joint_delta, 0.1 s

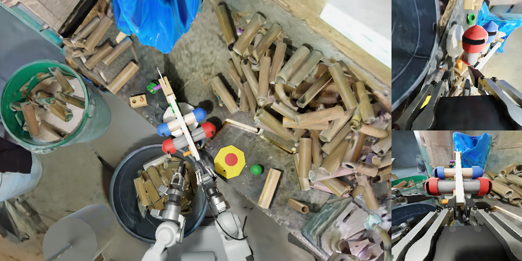R joints -80 85 13 110 -1 -14 -5, 493 -11 147, 90 36 -26, 38 -93 0, 20. L joints 79 -76 -3 -117 -106 -24 -23, 466 53 126, 89 -23 -40, 44 17 88, 35. Camera 518 -3 1321, 8 0 -100, -2 -100 0

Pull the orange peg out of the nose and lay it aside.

R500489469499508504547480 L490518514501485481506499
